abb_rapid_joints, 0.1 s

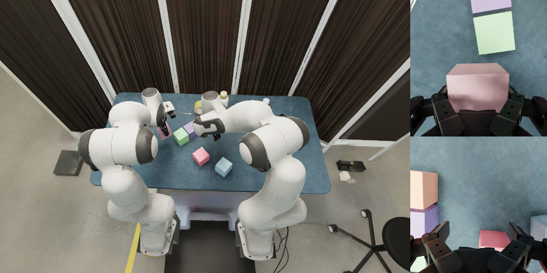R joints 8 12 20 -130 -5 141 32, 467 -2 124, -3 0 -100, -71 -70 2, 85. L joints -2 3 4 -141 -3 145 19, 485 263 137, 2 -2 -100, -86 -51 -1, 67. Camera -195 -17 1216, 51 3 -86, 4 -100 -2
T_ROB_R: MoveAbsJ [8.1,12.4,19.6,-130.4,-5.3,140.8,31.6], vmax, fine, tool0;
T_ROB_R: g_MoveTo 84.9;
T_ROB_L: MoveAbsJ [-1.9,3.1,3.9,-140.9,-2.5,145.3,18.6], vmax, fine, tool0;
T_ROB_L: g_MoveTo 67.1;

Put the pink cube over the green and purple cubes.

T_ROB_R: MoveAbsJ [6.8,4.0,20.5,-141.3,-1.9,144.9,26.9], vmax, fine, tool0;
T_ROB_R: g_MoveTo 84.8;
T_ROB_L: MoveAbsJ [-3.9,3.0,2.4,-138.4,-0.4,141.1,10.3], vmax, fine, tool0;
T_ROB_L: g_MoveTo 27.0;
